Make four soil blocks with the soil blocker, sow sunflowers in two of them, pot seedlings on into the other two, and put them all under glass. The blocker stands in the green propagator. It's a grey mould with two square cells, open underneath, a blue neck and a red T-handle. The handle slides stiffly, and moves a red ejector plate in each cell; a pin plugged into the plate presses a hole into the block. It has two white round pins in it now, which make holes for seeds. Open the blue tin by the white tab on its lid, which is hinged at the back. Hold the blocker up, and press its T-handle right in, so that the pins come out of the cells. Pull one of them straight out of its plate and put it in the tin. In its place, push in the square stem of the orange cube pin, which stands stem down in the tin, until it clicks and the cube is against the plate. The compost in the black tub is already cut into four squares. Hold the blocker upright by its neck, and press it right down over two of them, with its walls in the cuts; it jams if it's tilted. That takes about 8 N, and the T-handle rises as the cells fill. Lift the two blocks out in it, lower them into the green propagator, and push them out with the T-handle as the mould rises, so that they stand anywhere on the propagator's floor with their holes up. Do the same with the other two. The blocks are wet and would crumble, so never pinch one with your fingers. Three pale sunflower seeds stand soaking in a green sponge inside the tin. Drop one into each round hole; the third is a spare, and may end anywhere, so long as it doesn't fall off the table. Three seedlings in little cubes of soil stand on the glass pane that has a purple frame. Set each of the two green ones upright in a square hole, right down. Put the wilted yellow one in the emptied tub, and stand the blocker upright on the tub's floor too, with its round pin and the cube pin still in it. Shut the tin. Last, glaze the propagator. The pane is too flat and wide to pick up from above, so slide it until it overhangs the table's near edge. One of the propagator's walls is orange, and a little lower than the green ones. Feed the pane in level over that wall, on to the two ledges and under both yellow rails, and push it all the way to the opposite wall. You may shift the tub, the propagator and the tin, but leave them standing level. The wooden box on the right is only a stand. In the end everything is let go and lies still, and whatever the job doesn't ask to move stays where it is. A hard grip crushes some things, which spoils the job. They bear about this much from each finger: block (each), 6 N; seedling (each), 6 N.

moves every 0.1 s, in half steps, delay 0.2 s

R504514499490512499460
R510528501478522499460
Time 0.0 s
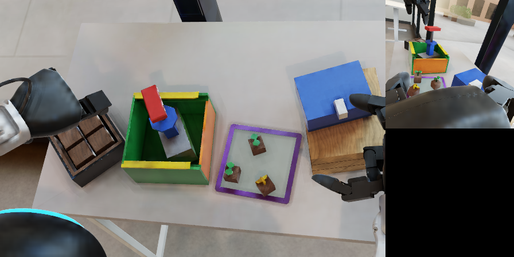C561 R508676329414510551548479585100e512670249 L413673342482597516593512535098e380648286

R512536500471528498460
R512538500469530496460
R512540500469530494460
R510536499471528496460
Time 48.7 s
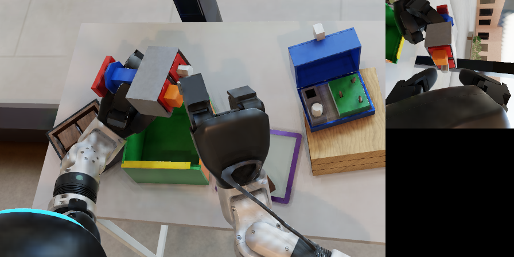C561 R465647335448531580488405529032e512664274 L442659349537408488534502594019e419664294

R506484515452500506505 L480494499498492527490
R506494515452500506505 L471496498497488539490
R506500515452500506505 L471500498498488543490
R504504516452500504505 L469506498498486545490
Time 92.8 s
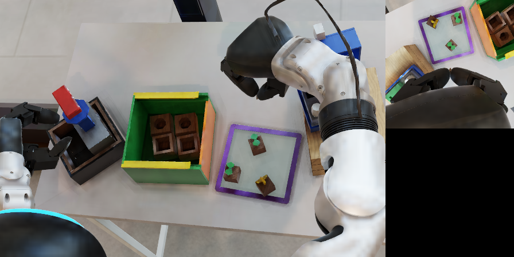C561 R483677349492598484415502552001e508639295 L400690348568557547447493585035e399671275

hold
R474512503502498486500
R449522509504496469500
R429532512510492458500
R429532514516492457500
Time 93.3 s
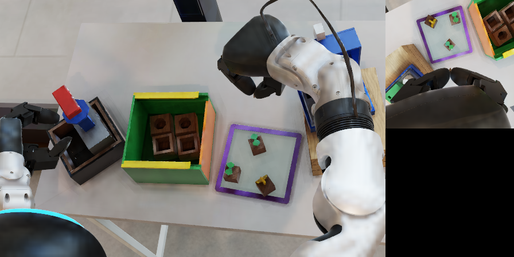C561 R481677350496599485414504552001e507639296 L400690348568557547447493585035e399671275

R457522510512494472500
R459518512519494475500
R449522511523492475500
R451518509521492479500
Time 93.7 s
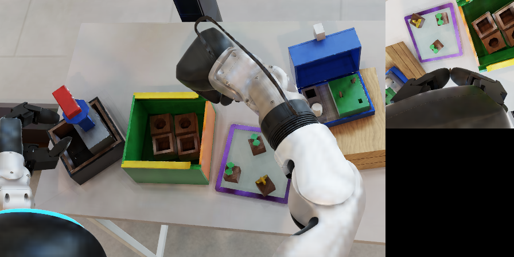C561 R469682351516598492414518548001e501641298 L400690348568557547447493585035e399671275

R446518507524490481500
R445518510530490482500
R446516507526488484500
R458524504523490489500
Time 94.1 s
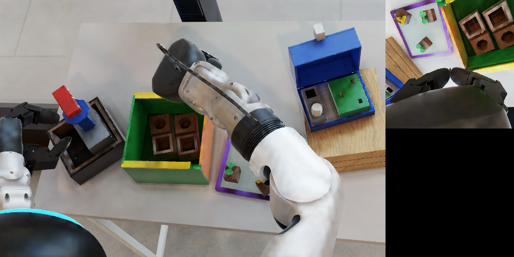C561 R460685352527596504414522546001e495643299 L400690348568557547447493585035e399671275

R472534504517494492500
R474538503515494492500
R486528504513496492500
R497526505507500495500
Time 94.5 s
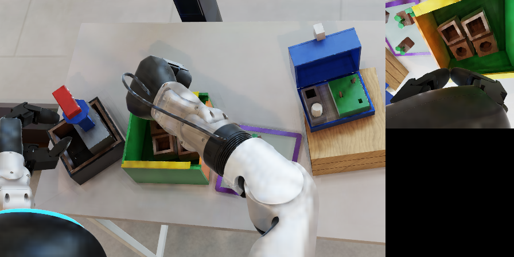C561 R451689352530594518412521543001e489646300 L400690348568557547447493585035e399671275

R500526502
R504528501
R504526499
R504524499
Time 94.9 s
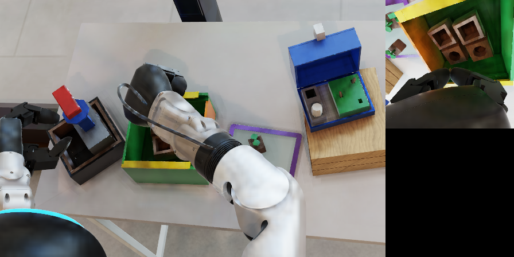C561 R449693353531593521412520543001e486648299 L400690348568557547447493585035e399671275

R502524498
R502524498
R502520498
R502514498
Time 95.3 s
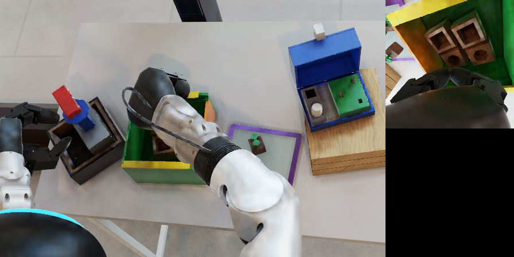C561 R449696353531593521412520544001e484649298 L400690348568557547447493585035e399671275

R501510496
R501508496
R499508496
R499506496
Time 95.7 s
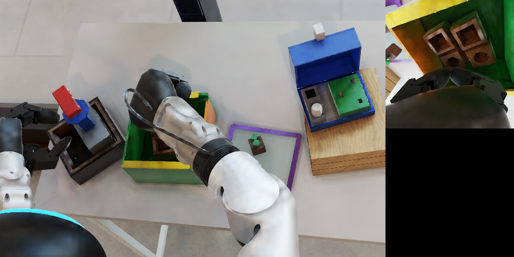C561 R449697353531593521412520544001e483650298 L400690348568557547447493585035e399671275

R500504498
hold
hold
hold
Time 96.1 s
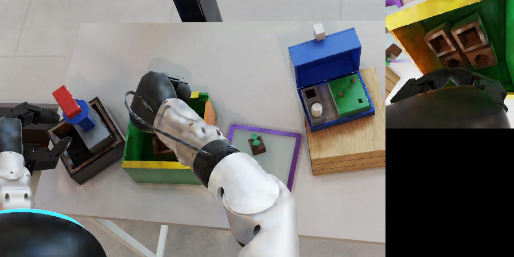C561 R449698353532592522412521543001e483650298 L400690348568557547447493585035e399671275

R500502500500500500522
R500502500500500500522
R500500500500500500516
R500500500500500500512
R500500500500500500509
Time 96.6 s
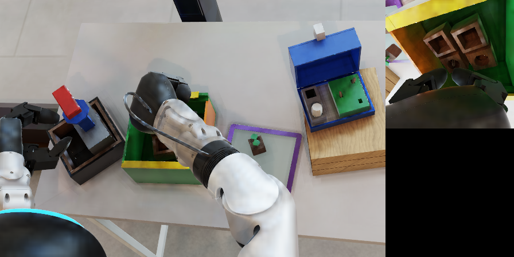C561 R449698353532592522412521543009e483650298 L400690348568557547447493585035e399671275

R500500500500500500507
R500500500500500500506
R500500500500500500505
R500500500500500500505
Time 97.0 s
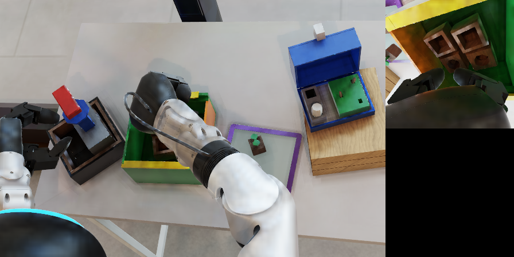C561 R449698353532592522412521543014e483650298 L400690348568557547447493585035e399671275

R500500500500500500505
R500500500500500500505
R500472500500500500505
R500442500500500500505
R528424500506498501505
R550424497509498505500
R555438490511494507500
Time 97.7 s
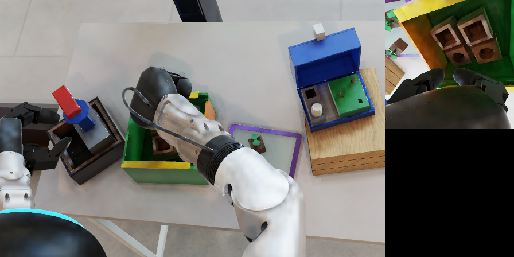C561 R452693353534591522413522543015e488648298 L400690348568557547447493585035e399671275

R557450492511494507500
R553460491511492509500
R557462492511492509500
R564460497513496508500
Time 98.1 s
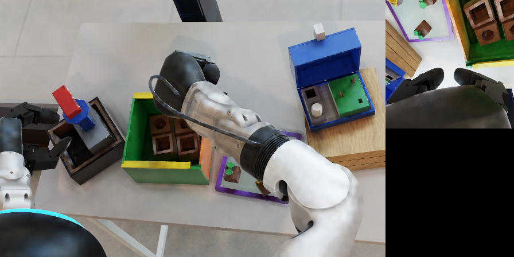C561 R465684353534590528412519544015e502643297 L400690348568557547447493585035e399671275

R564460497513496506500
R566458499513496506500
R562460498513494506500
R564460497513494506500
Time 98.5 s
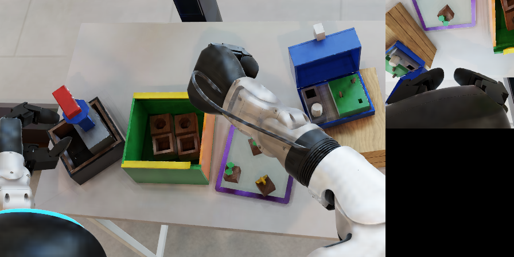C561 R478679352531589534411515543015e513640291 L400690348568557547447493585035e399671275

R564462497513494508500
R566462499513494508500
R568464499513496506500
R575482500513498506500
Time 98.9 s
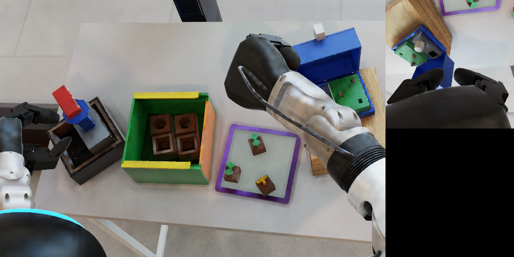C561 R491673351528587541409510541015e520636285 L400690348568557547447493585035e399671275

R577500502513498506500
R575508502513500504500
R557504502508500503500
R539514503506502501500
